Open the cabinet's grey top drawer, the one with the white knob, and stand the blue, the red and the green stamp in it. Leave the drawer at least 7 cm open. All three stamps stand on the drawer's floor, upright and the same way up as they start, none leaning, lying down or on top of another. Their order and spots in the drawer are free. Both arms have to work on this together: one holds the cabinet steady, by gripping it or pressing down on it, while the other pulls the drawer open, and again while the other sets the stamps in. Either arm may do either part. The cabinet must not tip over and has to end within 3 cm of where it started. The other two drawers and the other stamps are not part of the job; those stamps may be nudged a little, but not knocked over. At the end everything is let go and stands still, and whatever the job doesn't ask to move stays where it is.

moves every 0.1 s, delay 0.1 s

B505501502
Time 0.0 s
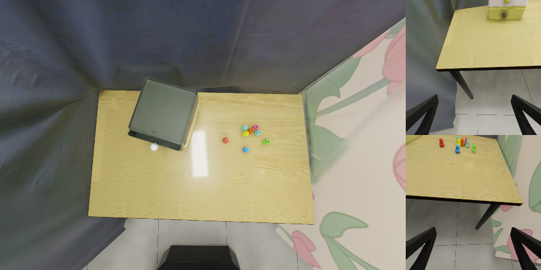C581 R563650144511555583599486496099e567625027 L422647145488552584599516504099e417625027

R498500501 B510502501
R498500501 B515502500
B518503500
R498500501 B520504500
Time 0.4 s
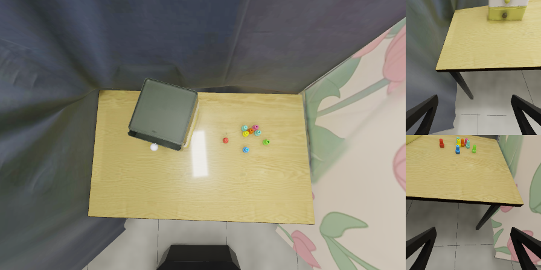C581 R563650145511555583599486496099e567625028 L421647146488552584599516504099e417625028

R498501500 B520504500
R498501500 B520504500
B520504500
B520504500
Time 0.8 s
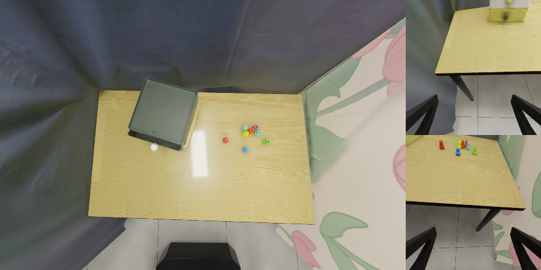C581 R562650151511555583599486496099e566625034 L420647152488552584599516504099e416625034

B520505500
B520505500
B520505500
B520505500
